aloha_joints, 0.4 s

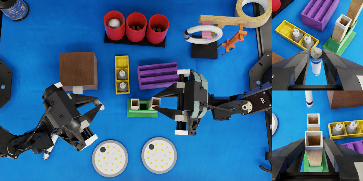R joints 20 -7 46 -100 21 113, -70 -55 155, 8 84 -53, 100 -8 2, 21. L joints -36 -4 38 67 57 -111, -72 94 171, 47 -67 -57, -82 -57 0, 14. Camera -145 21 757, 17 -4 -98, -1 -100 4
[-0.626, -0.078, 0.656, 1.171, 1.000, -1.930, 0.23, 0.357, -0.129, 0.806, -1.741, 0.371, 1.975, 0.34]

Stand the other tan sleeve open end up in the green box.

[-0.626, -0.078, 0.656, 1.171, 1.000, -1.930, 0.00, 0.362, -0.067, 0.853, -1.964, 0.402, 2.213, 0.27]
